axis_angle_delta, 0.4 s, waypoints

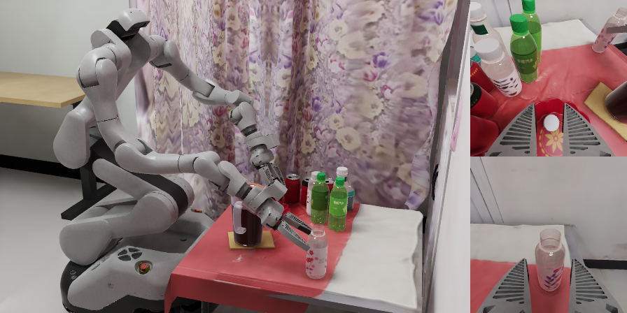R 746 -227 124, 84 4 -54, 5 -100 0, 84. L 546 130 120, 55 -27 -79, -33 -94 8, 51. Camera 1035 -1660 930, -33 88 -34, 94 35 0

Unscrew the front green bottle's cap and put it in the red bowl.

right position: -1.8 -0.1 0.2; rotation: 0.48 0.87 -0.13 0.6; gripper: 8.6
left position: 8.6 1.9 8.6; rotation: 0.08 -0.64 -0.76 11.0; gripper: 5.2
